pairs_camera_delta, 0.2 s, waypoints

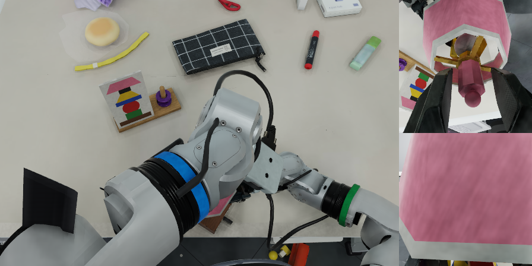R -1 90 539, -95 14 -28, -25 -87 42, 46. L 3 54 457, -17 38 91, -32 85 -42, 36. Camera 671, 0 -44 -90

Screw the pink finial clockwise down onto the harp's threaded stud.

R: grip=-46 | L: position x=-3 y=-2 z=-1 rotation rx=+0.5 ry=-0.7 rz=-3.7 grip=+1
